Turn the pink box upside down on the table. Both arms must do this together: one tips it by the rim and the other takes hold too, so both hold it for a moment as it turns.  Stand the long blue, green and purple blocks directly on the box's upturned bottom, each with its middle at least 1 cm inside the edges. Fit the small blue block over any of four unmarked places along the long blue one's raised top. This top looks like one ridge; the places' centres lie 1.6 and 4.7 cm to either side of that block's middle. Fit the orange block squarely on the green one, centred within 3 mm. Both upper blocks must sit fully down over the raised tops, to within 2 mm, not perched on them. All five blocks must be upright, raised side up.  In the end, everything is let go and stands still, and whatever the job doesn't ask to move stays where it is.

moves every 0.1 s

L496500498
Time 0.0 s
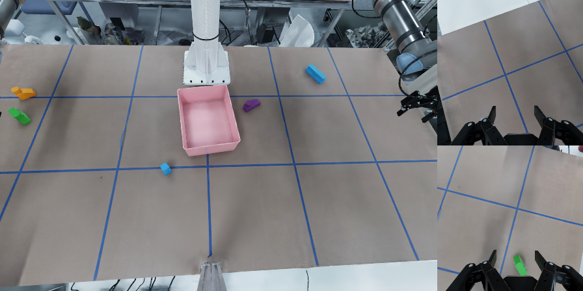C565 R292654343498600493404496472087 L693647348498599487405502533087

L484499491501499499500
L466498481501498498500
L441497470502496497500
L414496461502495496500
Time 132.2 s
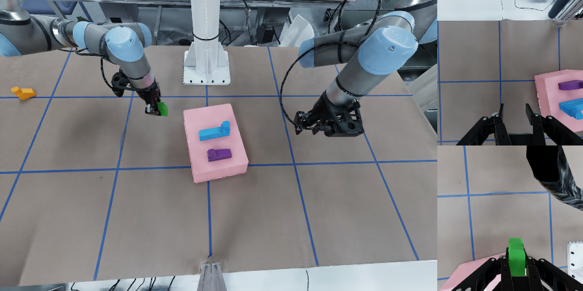C565 R444660360502600506503494600032 L577634324500600500400500497054

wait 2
R510503498499498501490
R538509497498494501490
R576516497497489501490
R614521501496484501490
R600517503497486501490
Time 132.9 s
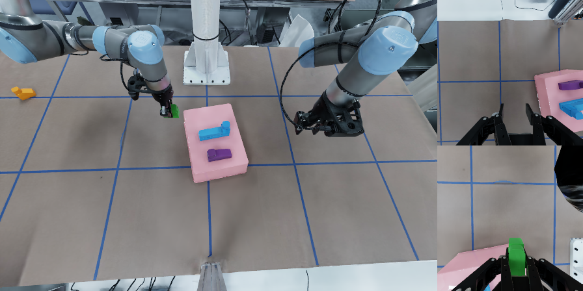C565 R459663360501600504495496600032 L577634324500600500400500497054

R616514510496484501490
R616509515496484500490
R603505516497486500490
R576502513498490500490
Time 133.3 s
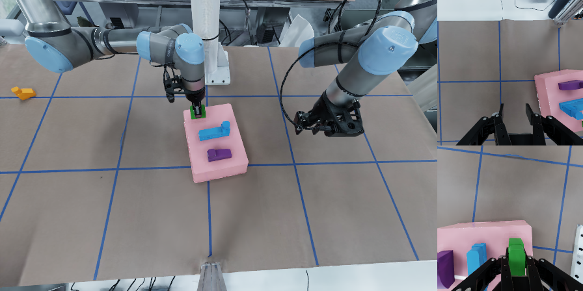C565 R486666362501600501483499598032 L577634324500600500400500497054

R548501509498494500490
R525500505499497500490
R512501503
R505501501
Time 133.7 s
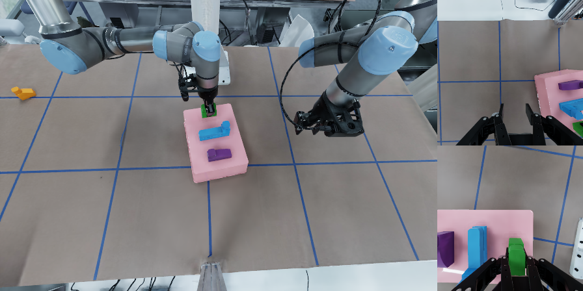C565 R494666364501600500479500598032 L577634324500600500400500497054

R502501500
hold
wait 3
R499504500
R499509500
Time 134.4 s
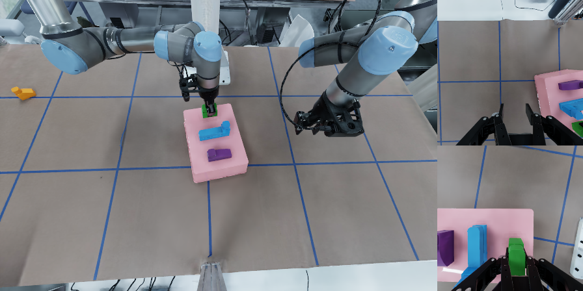C565 R495666364501600500479500598032 L577634324500600500400500497054

R499511500
R499512501
R498511501
R498510501
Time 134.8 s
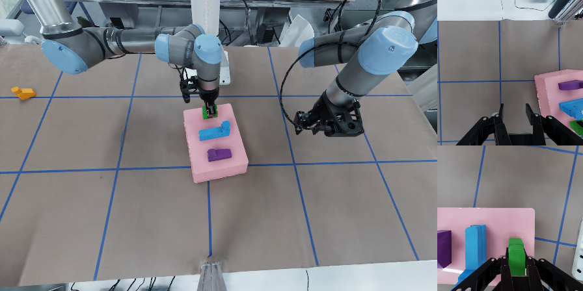C565 R495668364501600500479501598032 L577634324500600500400500497054

R498508500
R498506500
R498504500500500499523
R498503500500500499523
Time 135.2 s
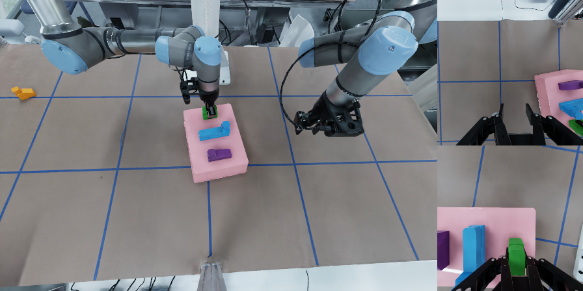C565 R495669364501600500479501598032 L577634324500600500400500497054

R498502500500500500523
R499501501500501500523
R499500501500501500523
R500499501500500500509
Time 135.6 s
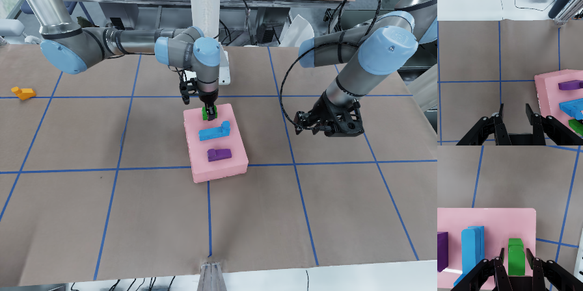C565 R495670364502600500479501598054 L577634324500600500400500497054

R500499500
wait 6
R500494500
R500488500
R501482500
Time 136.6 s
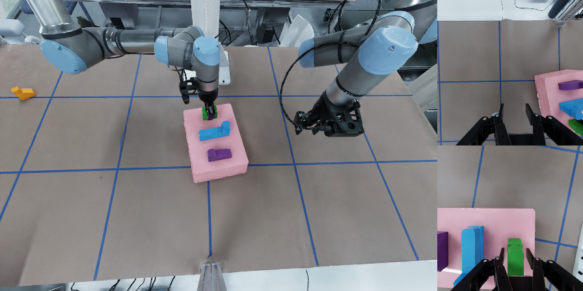C565 R495669364501600500478501598054 L577634324500600500400500497054

R501481499
R501479499
R500477499
R500476499
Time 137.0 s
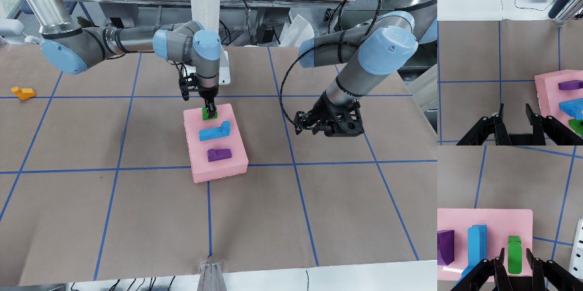C565 R495664364501600500478501598054 L577634324500600500400500497054

R500478499
R500478499
R500477498
R500476498
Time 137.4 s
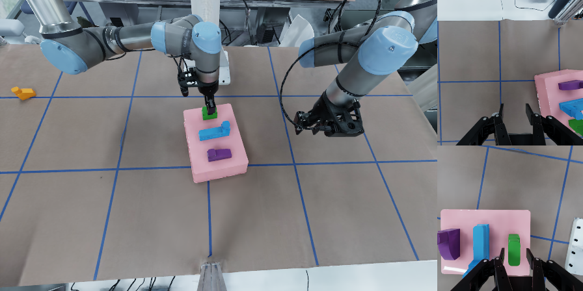C565 R495659364501600500478501598054 L577634324500600500400500497054

R500478498
R500484499
R500489499
R500494499
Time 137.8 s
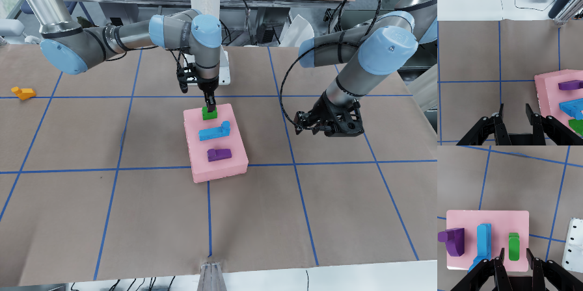C565 R495655364501600500478501598054 L577634324500600500400500497054

R500496499
R500498499
hold
hold
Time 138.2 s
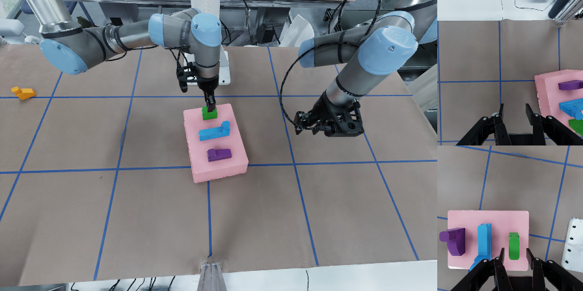C565 R495655364501600500479501598054 L577634324500600500400500497054

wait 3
R495502499
R479506496
R455511492500499500500
R425517489501498501500
R396520488501497501500
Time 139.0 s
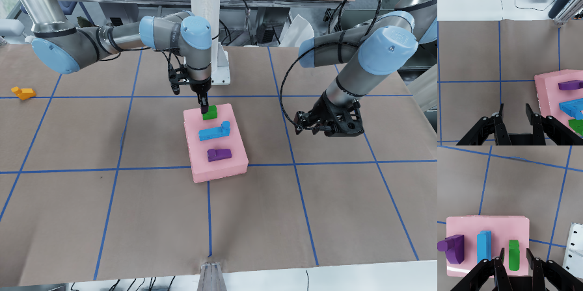C565 R486656362502600500478501598054 L577634324500600500400500497054

R371518490501496502500
R393513494500497501500
R380507499500497501500
R371500506500497501500
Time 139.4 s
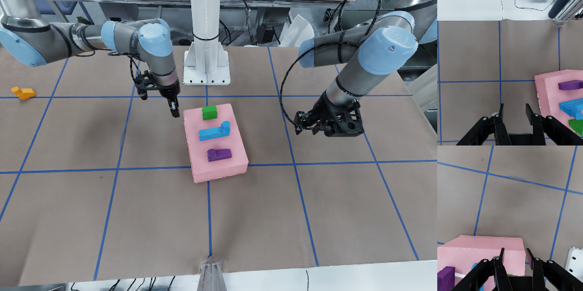C565 R458660360501600500475500597054 L577634324500600500400500497054

R396498506
R385491513501497501500
R381483520501496501500
R376475527501496501500
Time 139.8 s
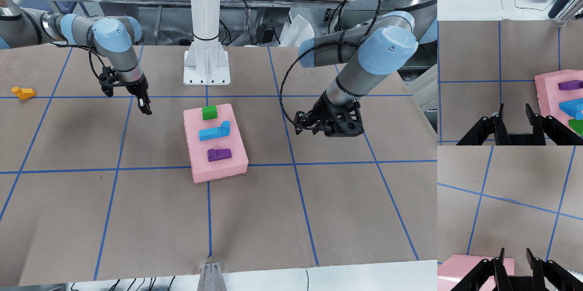C565 R430658363500600500473500596054 L577634324500600500400500497054

R403478524500497500500
R410474528500497500500
R421473529
R430473529
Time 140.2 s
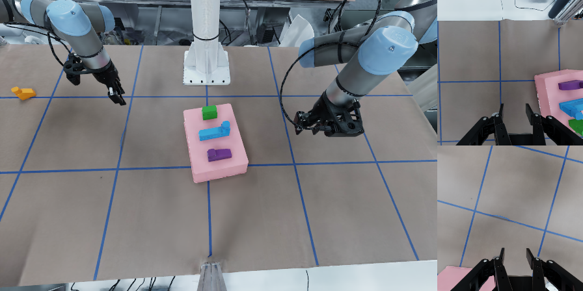C565 R407652370500600500471500596054 L577634324500600500400500497054

R445477524501498500500
R463484517
R478490511
R489495506
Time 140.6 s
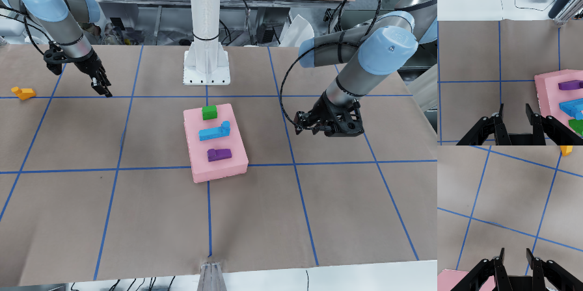C565 R396647374500600501469499595054 L577634324500600500400500497054

R494498503
R497500502
R498500501
hold
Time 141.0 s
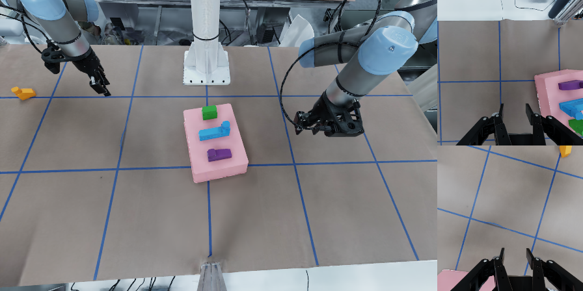C565 R395647375500600501469499595054 L577634324500600500400500497054

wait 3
R495503497
R481509490499498501500
R458519479499497502500
R428530469499494503500
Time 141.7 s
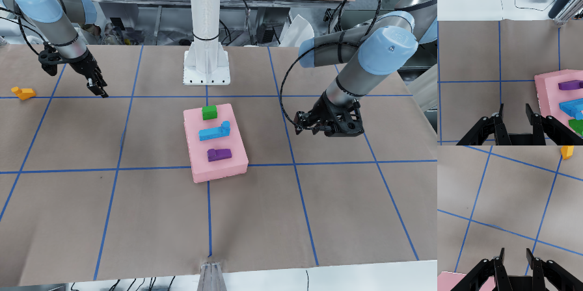C565 R391649373499600501468499595054 L577634324500600500400500497054

R395539463500492504500
R409533470500494503500
R383537473501492503500
R358540481501492503500
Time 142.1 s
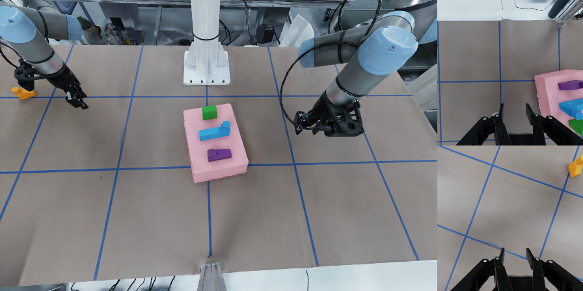C565 R367657365497600501462498592054 L577634324500600500400500497054

R381532488501493502500
R355535500501492502500
R390525505501494501500
R365529520501493500500
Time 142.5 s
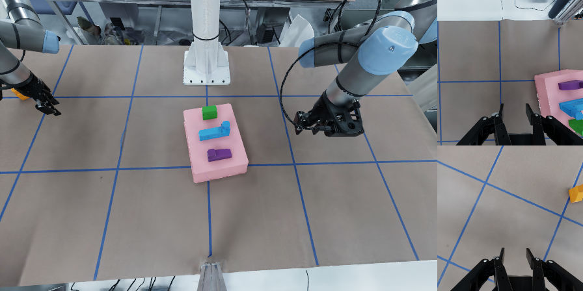C565 R336665363495600501456497590054 L577634324500600500400500497054

R397522520500495500500
R373526538500494499500
R403519534500495499500
R383523554500494498500
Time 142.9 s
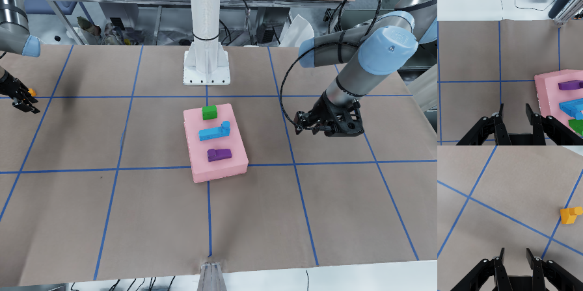C565 R308671370495600501452497588054 L577634324500600500400500497054

R412517545500495498500
R399520564500494498500
R396522580500494497500
R417518568500495498500
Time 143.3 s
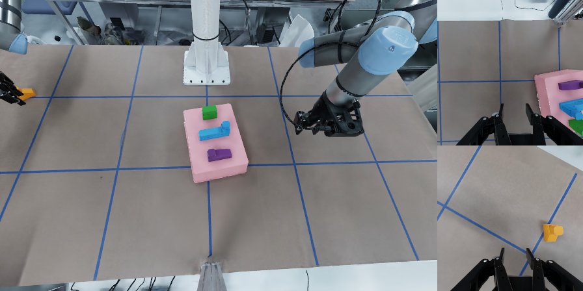C565 R284675384497600501448498585054 L577634324500600500400500497054

R422519576500495497500
R435517572500496497500
R449514561499497497500
R465510545
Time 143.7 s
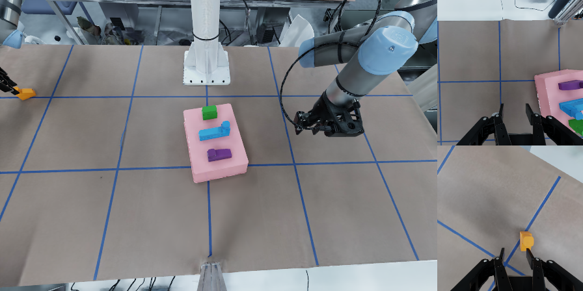C565 R268679401499600500444500583054 L577634324500600500400500497054

R479507528
R489504515
R495502508
R497501504
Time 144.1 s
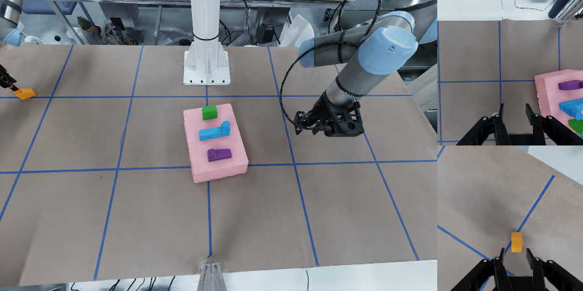C565 R265680406500600499444501583054 L577634324500600500400500497054

R499501502
hold
hold
hold
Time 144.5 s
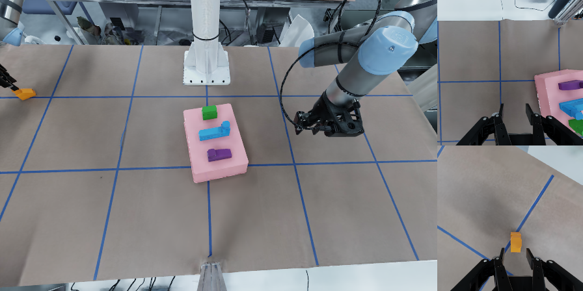C565 R264680406500600499444501583054 L577634324500600500400500497054

hold
R499505500
R497509501501499500500
R497514501
R497516500
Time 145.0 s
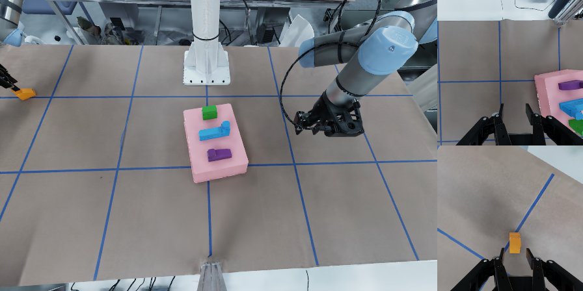C565 R264682407501600500444500583054 L577634324500600500400500497054

R498514499
R499514499
R500513499
R500512498
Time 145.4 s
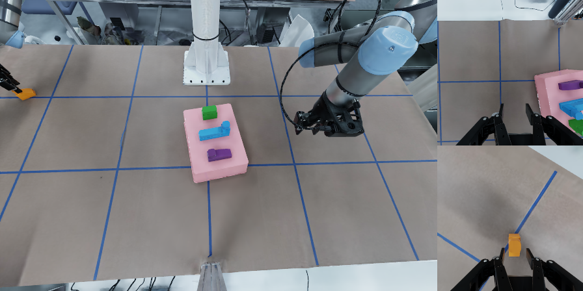C565 R263686407501600501444500583054 L577634324500600500400500497054

R500512498
R500512498
R500511498
R500510498
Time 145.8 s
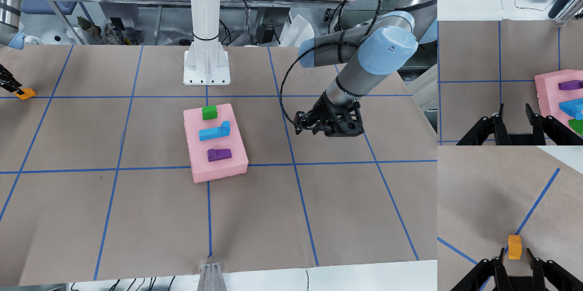C565 R263689407501600501443500582054 L577634324500600500400500497054

R500509498
R501508498
R501508498
R501507498
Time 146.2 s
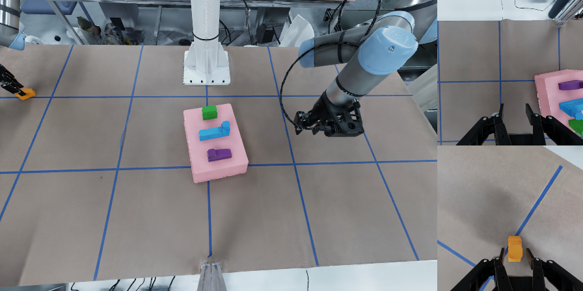C565 R263691407501600501443500582054 L577634324500600500400500497054

R501506498
R501506498
R500505498
R500504498
